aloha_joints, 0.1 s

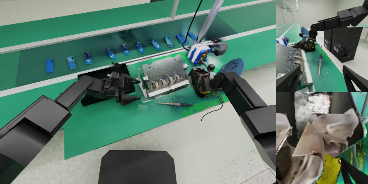R joints -23 29 20 -58 -33 6 60, 593 -369 30, 28 3 -96, 10 -100 0, 68. L joints 25 -22 -36 67 5 -66 30, 489 22 170, 0 -100 0, -100 0 0, 79. Torso joints 0. Base. Camera 218 29 630, 49 -2 -87, 1 -100 3
[0.432, -0.383, -0.635, 1.168, 0.081, -1.147, 0.516, 0.79, -0.408, 0.509, 0.342, -1.015, -0.581, 0.102, 1.054, 0.68, 0.000, 0.000, 0.000, 0.000]

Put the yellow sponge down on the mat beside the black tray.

[0.432, -0.383, -0.635, 1.168, 0.081, -1.147, 0.516, 0.80, -0.408, 0.509, 0.343, -1.015, -0.581, 0.102, 1.054, 0.38, 0.000, 0.000, 0.000, 0.000]
